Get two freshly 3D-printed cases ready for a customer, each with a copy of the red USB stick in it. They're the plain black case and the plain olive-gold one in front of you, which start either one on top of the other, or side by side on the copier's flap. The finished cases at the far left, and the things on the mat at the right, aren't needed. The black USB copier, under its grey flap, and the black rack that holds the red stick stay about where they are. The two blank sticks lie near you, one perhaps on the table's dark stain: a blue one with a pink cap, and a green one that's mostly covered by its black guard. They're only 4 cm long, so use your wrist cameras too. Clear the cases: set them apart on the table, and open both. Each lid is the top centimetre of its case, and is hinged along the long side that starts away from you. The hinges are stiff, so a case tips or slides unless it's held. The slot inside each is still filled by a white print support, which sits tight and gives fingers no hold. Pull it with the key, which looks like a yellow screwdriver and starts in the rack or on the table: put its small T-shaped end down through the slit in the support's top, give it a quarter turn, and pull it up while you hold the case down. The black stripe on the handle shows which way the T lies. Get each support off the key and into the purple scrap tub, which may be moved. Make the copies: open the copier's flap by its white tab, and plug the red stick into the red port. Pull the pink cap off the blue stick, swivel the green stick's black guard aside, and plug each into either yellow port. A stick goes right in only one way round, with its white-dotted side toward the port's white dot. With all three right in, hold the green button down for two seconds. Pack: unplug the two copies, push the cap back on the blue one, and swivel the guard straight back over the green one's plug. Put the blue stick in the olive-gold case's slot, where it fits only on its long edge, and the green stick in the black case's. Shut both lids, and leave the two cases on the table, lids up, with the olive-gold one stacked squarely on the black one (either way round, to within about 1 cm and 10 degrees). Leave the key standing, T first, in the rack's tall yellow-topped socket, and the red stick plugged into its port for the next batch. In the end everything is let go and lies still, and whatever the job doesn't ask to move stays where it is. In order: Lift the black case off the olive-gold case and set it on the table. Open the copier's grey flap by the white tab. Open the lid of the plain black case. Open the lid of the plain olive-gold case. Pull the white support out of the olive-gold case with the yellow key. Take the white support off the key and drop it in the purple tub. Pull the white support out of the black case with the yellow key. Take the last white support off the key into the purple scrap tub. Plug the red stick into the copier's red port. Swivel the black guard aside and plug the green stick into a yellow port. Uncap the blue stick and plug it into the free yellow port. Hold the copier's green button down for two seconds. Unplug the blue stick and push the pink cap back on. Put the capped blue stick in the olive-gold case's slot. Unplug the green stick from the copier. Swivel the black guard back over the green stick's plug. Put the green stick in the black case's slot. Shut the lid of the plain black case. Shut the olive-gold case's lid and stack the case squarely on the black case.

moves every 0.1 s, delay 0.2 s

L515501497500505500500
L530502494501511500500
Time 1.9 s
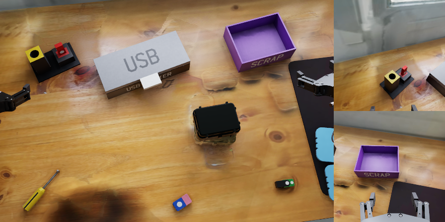C569 R580670344474559577594500533071e602653217 L417672336519558579598497479071e415658209

L535503493501512500500
L534504492500512500500
L536503492500513500500
L533503492500512500500
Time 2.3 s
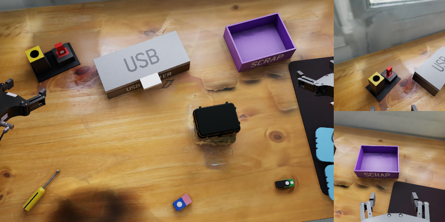C569 R580670344474559577594500533071e602653217 L430672334531557576593497464071e413656208

L534503492500512500500
L536504492500512500500
L534503493500512500500
L534502493501512500500
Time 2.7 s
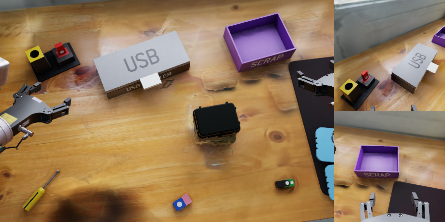C569 R580670344474559577594500533071e602653217 L444674330544557569586497449071e411655208

L535502493501512501500
L533502493501512501500
L533501494501512500500
L535502493501512500500
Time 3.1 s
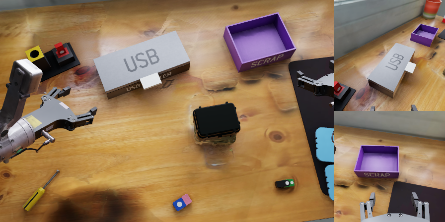C569 R580670344474559577594500533071e602653217 L458674327555556562576498434071e409654211

L533503493501512500500
L533502493500512500500
L533503494500512501500
L532502494501512501500
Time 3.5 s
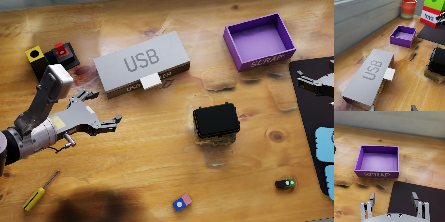C569 R580670344474559577594500533071e602653217 L472675324565555552563498422071e408654215

L533502494501512500500
L535502493501512500500
L533502494501511500500
L533502494501512500500
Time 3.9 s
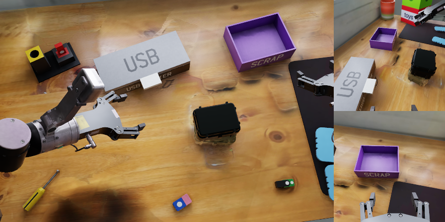C569 R580670344474559577594500533071e602653217 L486676321573555540549499413071e408654223

L534502494500512500500
L531501494500511500500
L519500497501507500500
L515501498501505500500
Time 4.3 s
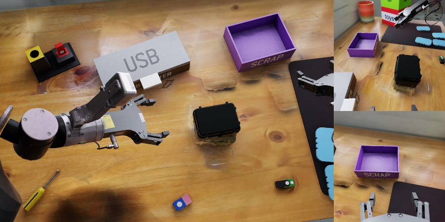C569 R580670344474559577594500533071e602653217 L499677318579555528534499406071e411655230

L516502497500506500500
L516501497500506500500
L513501499501504500500
L511501498500503500500
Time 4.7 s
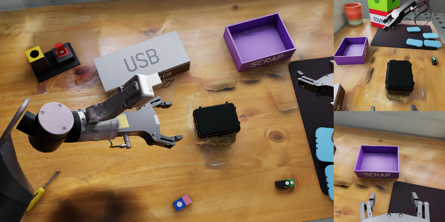C569 R580670344474559577594500533071e602653217 L505677317581555522526500403071e413655235

L509501498500503500500
L507500499500503500500
L507500499500503500500
L507501499
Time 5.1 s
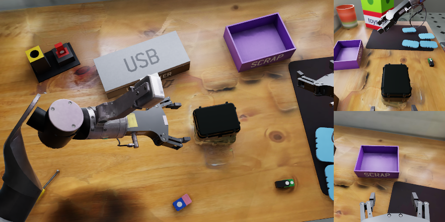C569 R580670344474559577594500533071e602653217 L509678316582555518522500402071e414655237

L507501499500502500500
L504501499
hold
hold
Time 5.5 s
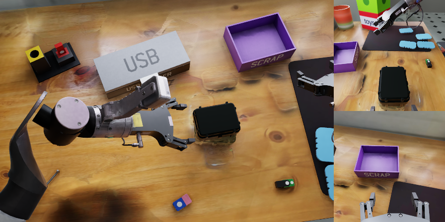C569 R580670344474559577594500533071e602653217 L511678316582554516520500402071e415656239

hold
L506505500
L511509500500501500500
L508506500
L507505501
